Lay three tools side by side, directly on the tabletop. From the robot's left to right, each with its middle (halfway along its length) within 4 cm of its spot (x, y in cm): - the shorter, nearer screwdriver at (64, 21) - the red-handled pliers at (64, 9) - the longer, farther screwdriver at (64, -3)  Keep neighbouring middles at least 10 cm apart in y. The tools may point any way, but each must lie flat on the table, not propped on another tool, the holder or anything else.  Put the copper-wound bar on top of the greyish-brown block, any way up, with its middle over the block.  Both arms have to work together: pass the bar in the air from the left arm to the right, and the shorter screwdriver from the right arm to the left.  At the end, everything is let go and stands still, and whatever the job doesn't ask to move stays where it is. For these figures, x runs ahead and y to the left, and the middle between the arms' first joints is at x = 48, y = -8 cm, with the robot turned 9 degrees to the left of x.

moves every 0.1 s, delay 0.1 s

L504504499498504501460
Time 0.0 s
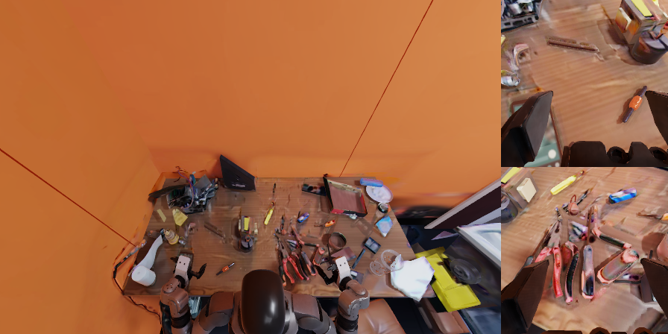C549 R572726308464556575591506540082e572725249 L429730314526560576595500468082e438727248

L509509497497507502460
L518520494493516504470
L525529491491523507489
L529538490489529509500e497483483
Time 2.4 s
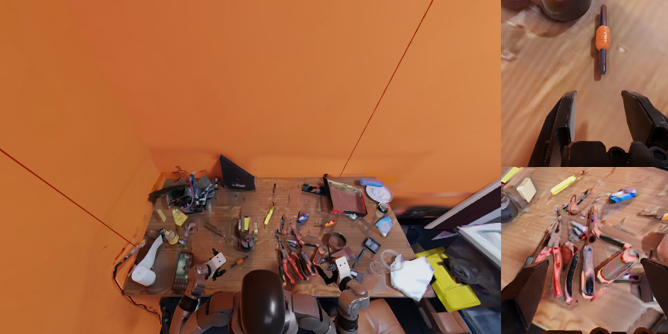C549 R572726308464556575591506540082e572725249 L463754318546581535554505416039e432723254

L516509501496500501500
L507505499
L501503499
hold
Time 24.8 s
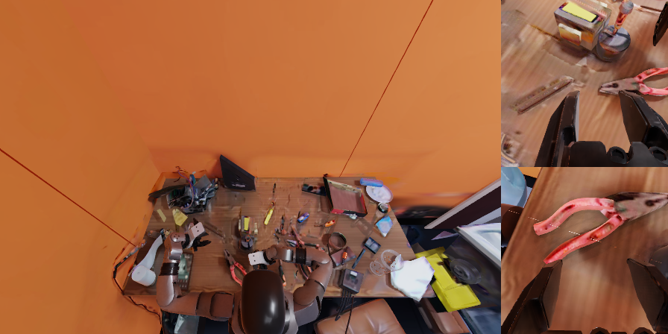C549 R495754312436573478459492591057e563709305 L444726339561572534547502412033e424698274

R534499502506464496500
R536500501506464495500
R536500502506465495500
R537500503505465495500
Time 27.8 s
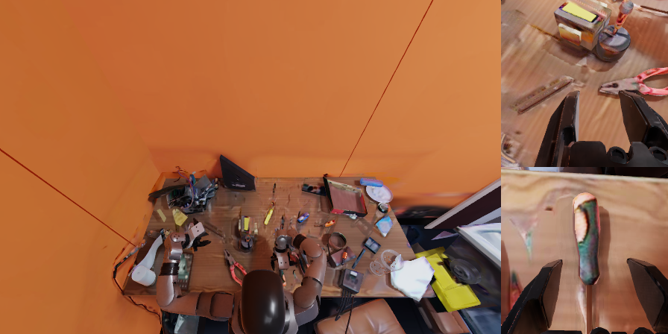C549 R527762311504584446401497488057e556706310 L444726339561572534547502412033e424698274

R505515497
R504509498
R504505498
R503503498499498499460
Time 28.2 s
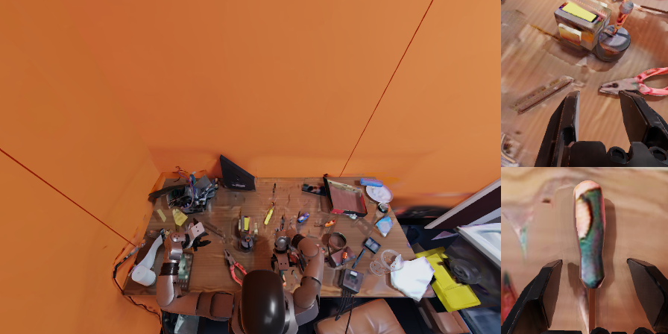C549 R527765311504584446401498488057e554707311 L444726339561572534547502412033e424698274

R503503498499498499460
R503503498499499499460
R502502497499500499475
R502502497500500499477
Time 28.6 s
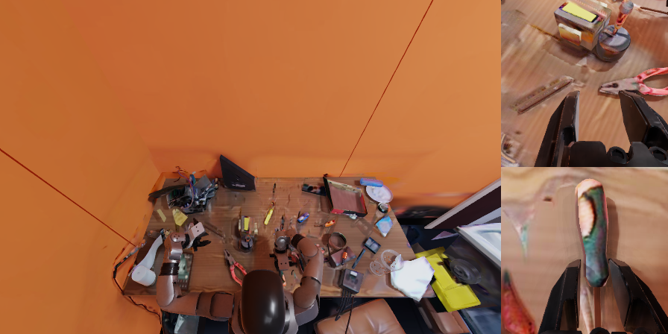C549 R528765311505584446401497487024e554707311 L444726339561572534547502412033e424698274

R502502498500500499477
R502502498500500499477
R502502498
R501502498
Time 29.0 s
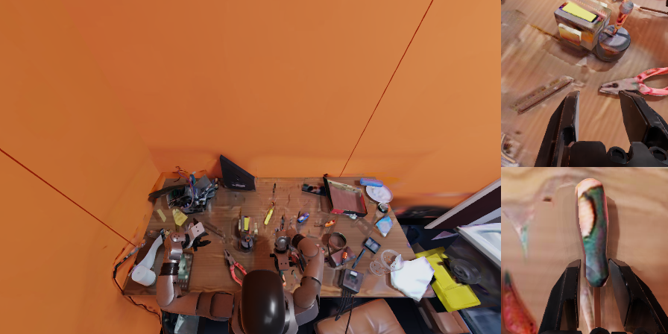C549 R528765311504584446401498489024e554707311 L444726339561572534547502412033e424698274

R502502498
R502502498
R502502498
R502502498
R501502498
R502502498
R502496498 L507497500502503501525
R502490498 L515494499503505501524
R501477499499501500490 L533488499507511502514
R496466502500503502490 L548483498510515503500
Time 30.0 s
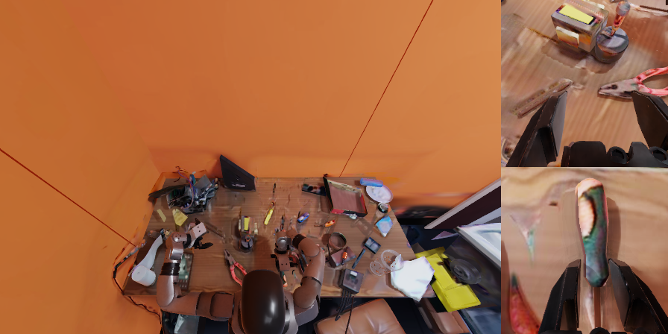C549 R529762310506584445401499489024e556704311 L448724339561572533542505409057e424697274

R494464505500512504490e511467501 L560483498513519503500
R492468506499519505490e513469498 L564488496512520503500
R491475508499527507490 L567497495512520502500
R489479509499531508490 L567505493510520502500
